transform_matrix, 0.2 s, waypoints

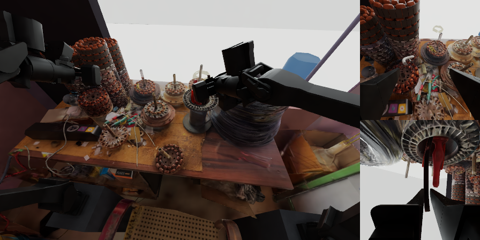R 408 -48 277, 80 35 -49, -47 87 -14, 8. L 353 399 301, 79 0 -62, 0 -100 1, 86. Camera -34 17 569, 64 7 -76, 11 -99 0
right matrix: -0.374 -0.471 0.799 0.408 -0.346 0.870 0.351 -0.048 -0.860 -0.145 -0.489 0.277; gripper: 0.008
left matrix: 0.619 0.003 0.785 0.353 0.007 -1.000 -0.001 0.399 0.785 0.006 -0.619 0.301; gripper: 0.086

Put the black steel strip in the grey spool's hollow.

right matrix: -0.409 -0.477 0.778 0.415 -0.366 0.867 0.339 -0.043 -0.836 -0.147 -0.529 0.246; gripper: 0.000
left matrix: 0.619 0.003 0.786 0.353 0.007 -1.000 -0.001 0.399 0.786 0.006 -0.619 0.302
